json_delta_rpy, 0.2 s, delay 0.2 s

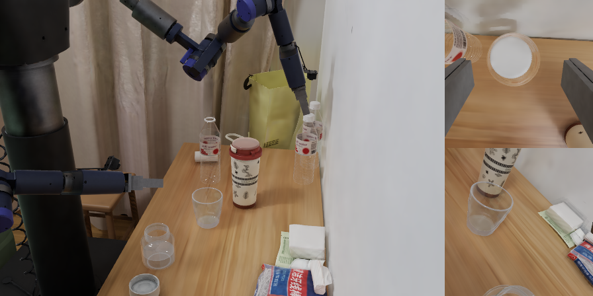R 284 -140 181, 73 61 -30, 68 -60 43, 90. L 627 235 245, 34 1 -94, 5 -100 1, 55. Camera 581 -943 680, -14 89 -44, 99 16 0

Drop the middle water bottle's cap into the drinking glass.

{"left": {"position": {"x": 2.0, "y": 0.3, "z": -6.9}, "grip": 0.59}}
